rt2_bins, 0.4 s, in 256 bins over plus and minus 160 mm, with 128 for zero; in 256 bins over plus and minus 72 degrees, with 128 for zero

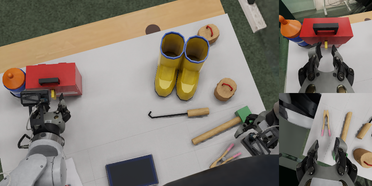R 238 -283 56, -21 53 -82, 93 37 0, 52. L 499 199 86, 85 -17 -50, -20 -98 0, 31. Camera 193 38 1048, 26 -7 -96, -28 -96 0

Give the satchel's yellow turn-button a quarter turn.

0 128 128 128 128 128 128 145 128 129 128 128 128 128 255
